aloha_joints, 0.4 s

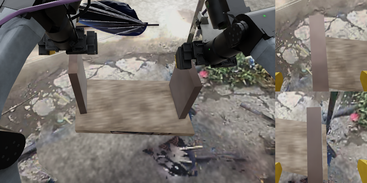R joints 20 103 109 -67 0 12, 408 -162 252, 45 17 -87, 16 -98 -10, 93. L joints -21 116 135 -85 -17 -22, 429 198 280, 46 13 -88, 11 -99 -9, 93. Camera 3 -1 704, 55 2 -83, 1 -100 -2
[-0.362, 2.024, 2.356, -1.490, -0.288, -0.386, 1.00, 0.345, 1.802, 1.905, -1.167, -0.002, 0.209, 1.00]

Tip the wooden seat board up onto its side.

[-0.361, 2.064, 2.400, -1.490, -0.321, -0.410, 1.00, 0.360, 1.821, 1.911, -1.129, 0.018, 0.225, 1.00]
